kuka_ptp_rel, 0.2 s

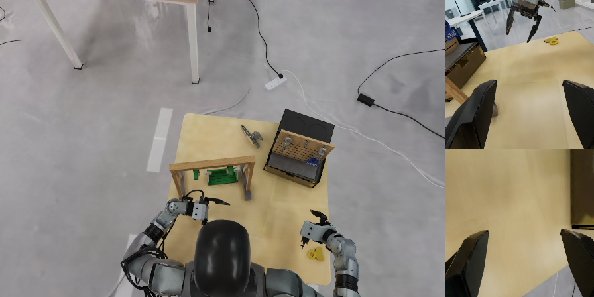R joints 18 -58 -19 -1 -3 -20 47, 216 -294 62, 58 34 -74, 81 -28 51, 60. L joints -26 47 -32 -3 -31 -19 -60, 205 4 116, -5 -99 -11, -96 8 -26, 58. Camera 9 22 1073, 42 1 -91, 7 -100 2

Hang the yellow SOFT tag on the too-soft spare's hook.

R: PTP_REL {A1 5.03, A2 -5.16, A3 -2.41, A4 -0.29, A5 -3.76, A6 -2.34, A7 9.44}
R: GRIP(59.6)
L: GRIP(57.7)
